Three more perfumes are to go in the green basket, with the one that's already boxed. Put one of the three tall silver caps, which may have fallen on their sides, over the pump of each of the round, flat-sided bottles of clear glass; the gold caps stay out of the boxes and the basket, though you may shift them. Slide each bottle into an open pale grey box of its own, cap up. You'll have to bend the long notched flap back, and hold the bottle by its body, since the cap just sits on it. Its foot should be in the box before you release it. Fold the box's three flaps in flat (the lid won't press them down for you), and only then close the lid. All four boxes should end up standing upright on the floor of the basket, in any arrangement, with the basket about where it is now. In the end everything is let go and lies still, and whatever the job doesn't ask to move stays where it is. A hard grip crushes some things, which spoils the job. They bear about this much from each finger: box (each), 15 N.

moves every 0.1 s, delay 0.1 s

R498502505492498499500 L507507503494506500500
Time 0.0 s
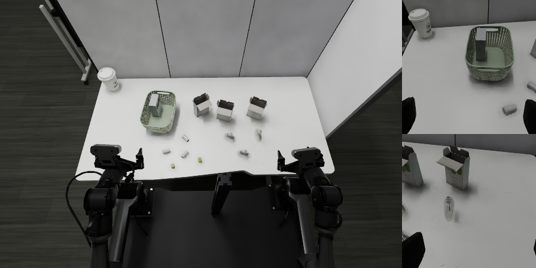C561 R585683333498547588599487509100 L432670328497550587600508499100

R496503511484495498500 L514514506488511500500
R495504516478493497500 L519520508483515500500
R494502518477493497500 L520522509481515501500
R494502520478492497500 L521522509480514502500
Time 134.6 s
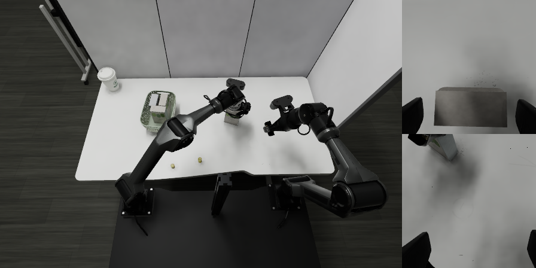C561 R573686361485590540593500536088 L537707399514590542595500468085

L501521503
L501512503
L500505503501500499495
L500502503501500499495
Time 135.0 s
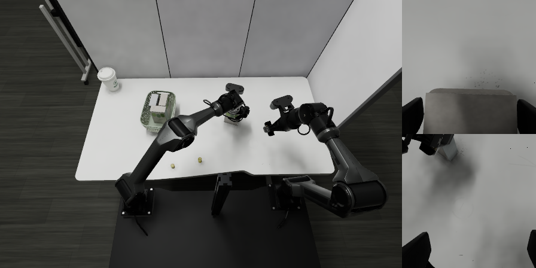C561 R573686361485590540593500536088 L537713399514589542595500468084

L500502502501500500495
L499501502501500500495
L499501502501500500495
L499501502500500500495
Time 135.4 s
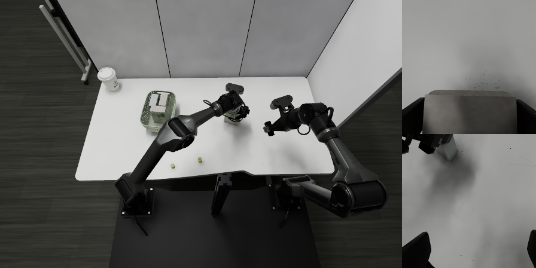C561 R573686361485590540593500536088 L537713400514589543595500468078

L500500501500500500495
L499499501500500500495
hold
hold
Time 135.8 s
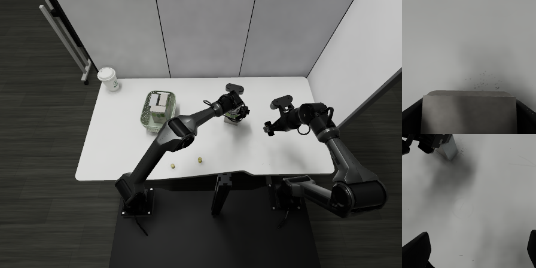C561 R573686361485590540593500536088 L537713400515589543595500468074

hold
L494486499500500500507
L488472498
L474457496500498500500
L463444495501496499500
L456438496501496498500
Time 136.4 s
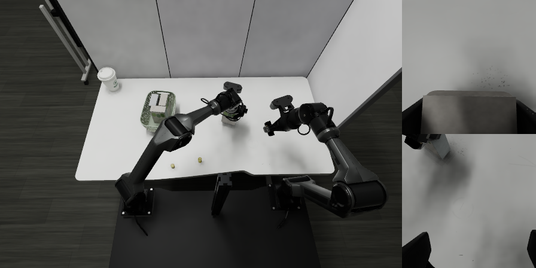C561 R573686361485590540593500536088 L532708398512590542595501469074

L454438495501496498500
L451443494501496499500
L449447492501496499500
L451459492500497499500
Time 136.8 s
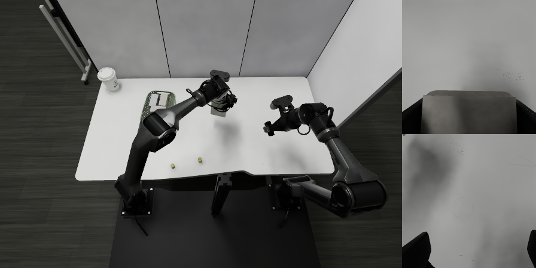C561 R573686361485590540593500536088 L517690397511589544597501474074

L454470492500497499500
L457478492
L457486492501498499500
L458489494501498499500
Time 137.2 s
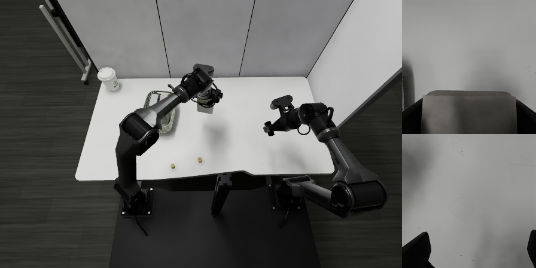C561 R573686361485590540593500536088 L501681395508590543598501478074

L458490495502498498500
L473491498502499498500
L473492498503500498500
L469493497503499498500
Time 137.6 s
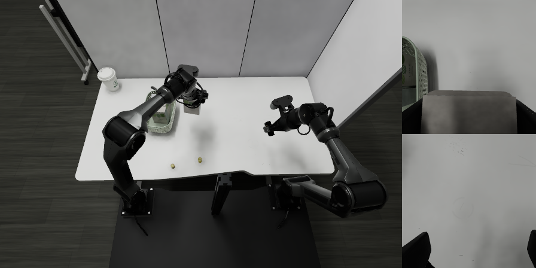C561 R573686361485590540593500536088 L488681393506590542598502482074

L463493495502499498500
L473493498502499497500
L473494498503499497500
L470495498503499498500
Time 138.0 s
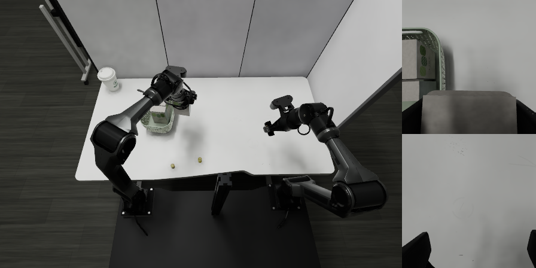C561 R573686361485590540593500536088 L476681391505590542599502484074

L464496496503499498500
L473495498503499498500
L473496498503499498500
L470497498503499498500
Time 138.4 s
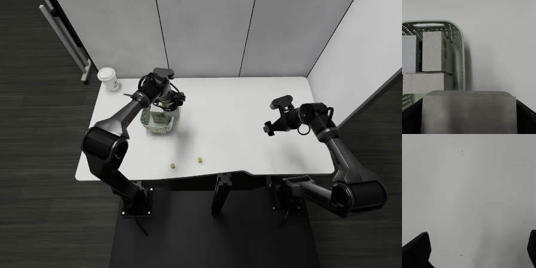C561 R573686361485590540593500536088 L465681390505590543599502486074

L466498497503499498500
L474497499503500499500
L479497499503500499500
L482496500503500498500
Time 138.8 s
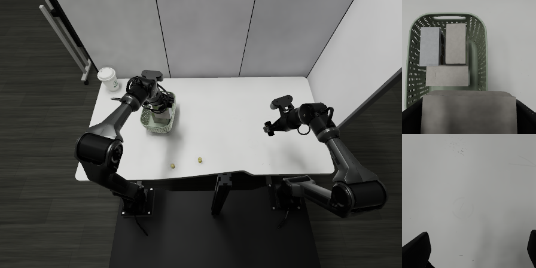C561 R573686361485590540593500536088 L455683388504590543599502488074

L483497500503500498500
L485496500503500498500
L489495501503500499500
L491495501503500499500
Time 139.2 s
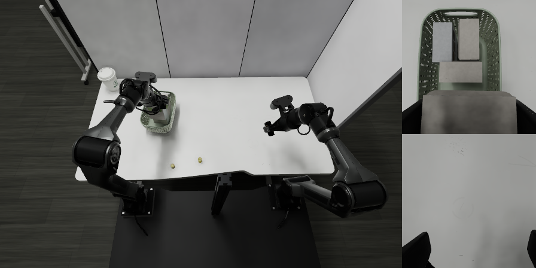C561 R573686361485590540593500536088 L449684387504591542599501488074

L493495501503500499500
L493495501503500498500
L493495501503500498500
L493495502503499499500
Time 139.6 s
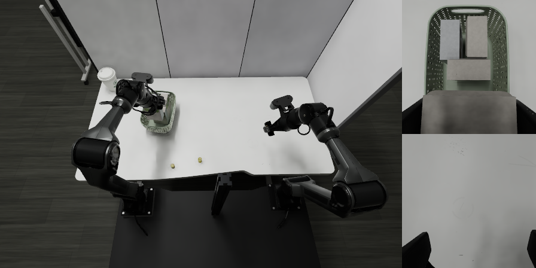C561 R573686361485590540593500536088 L445684387504591542599501489074

L497494502504500499500
L500494502504500499500
L501494502503500499500
L501493503503500499500
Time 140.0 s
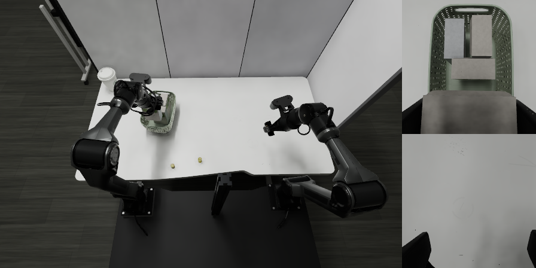C561 R573686361485590540593500536088 L444684386504590542599501489074

L501493503503500499500
L501493503503500499500
L501494503503500499500
L501495502
L501497502
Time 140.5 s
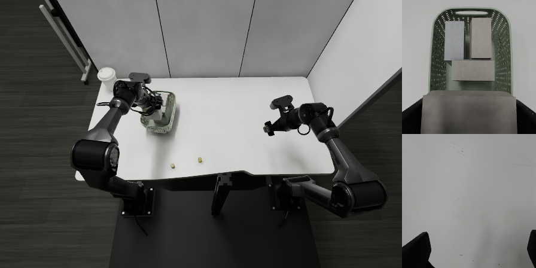C561 R573686361485590540593500536088 L444683387504590544599501489074

hold
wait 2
L501506501
L502513503
L502524502
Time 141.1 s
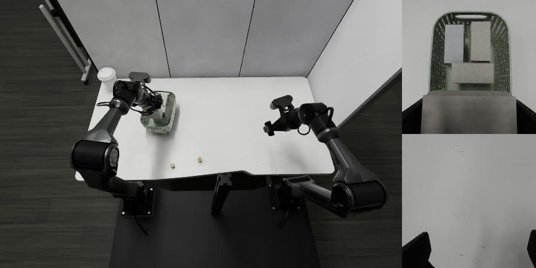C561 R573686361485590540593500536088 L444683387505589546599500489074

L502534501
L501543500
L501548500
L501548501
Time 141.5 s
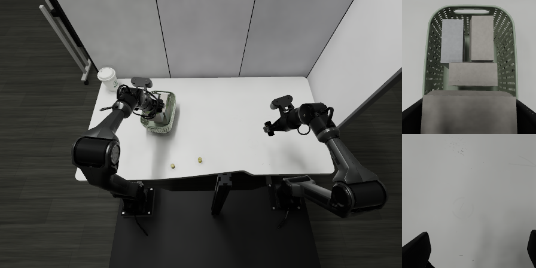C561 R573686361485590540593500536088 L444692388505588547599500489074

L501546501
L502540501
L502535500
L502529499
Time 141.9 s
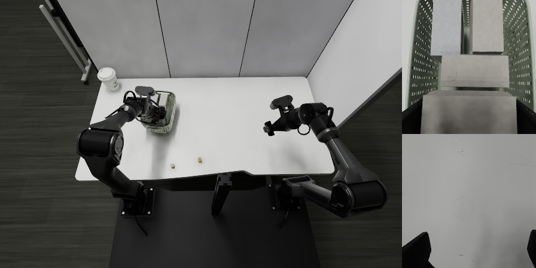C561 R573686361485590540593500536088 L444705389504588546599501489074

L502525499
L502518498
L502512497
L502508496
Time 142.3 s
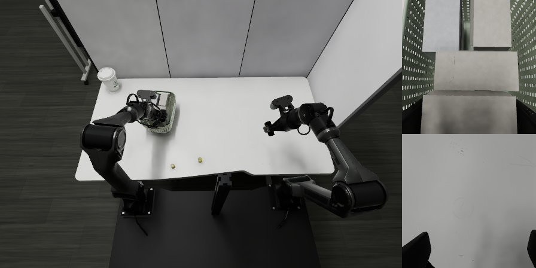C561 R573686361485590540593500536088 L444710390504588547599501490074

L502507496
L502507496498501500514
L502507496498501500508
L502507496
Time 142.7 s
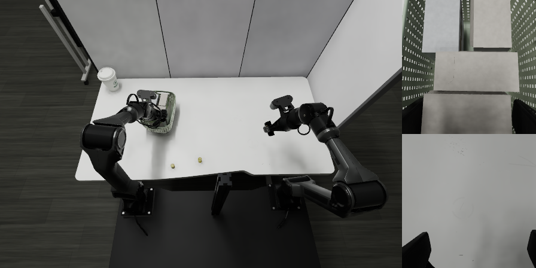C561 R573686361485590540593500536088 L444710390505588547599500490081

L501508494497500500500
L500507495497500500500
L500504496
L500484498
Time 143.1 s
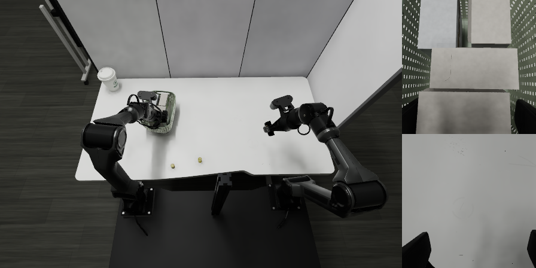C561 R573686361485590540593500536088 L444711389505589546599500489084

L499465498
L498448489506500500500
L497439482513500499500
L497457485511500499500
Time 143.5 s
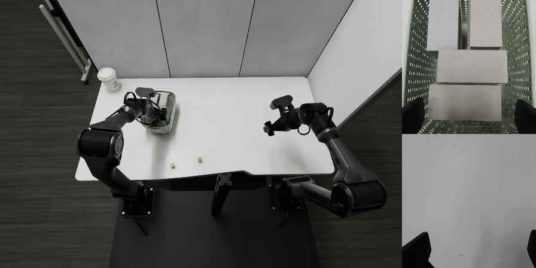C561 R573686361485590540593500536088 L444702387505588548599500489084

L498479490506500500500
L499494495
L499497497
L499496499
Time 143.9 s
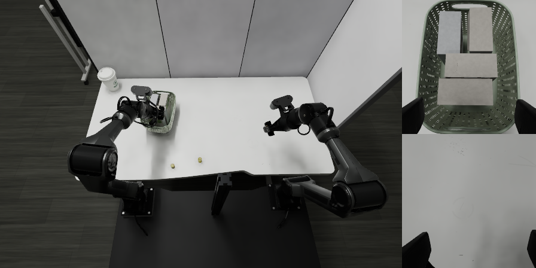C561 R573686361485590540593500536088 L444695384506584554599500489084

L498496499
L498497499
L499498499
hold
